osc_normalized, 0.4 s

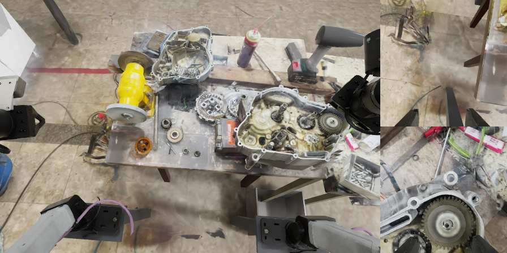R 285 -349 283, 30 -32 -90, -70 -71 2, 34. L 216 394 251, 40 6 -91, 17 -99 0, 30. Camera 51 3 723, 35 2 -93, 7 -100 0

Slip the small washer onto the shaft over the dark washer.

[-0.002, -0.005, -0.001, -0.002, 0.002, -0.005, 0.23, 0.000, 0.000, 0.000, 0.000, 0.000, 0.000, 0.31]
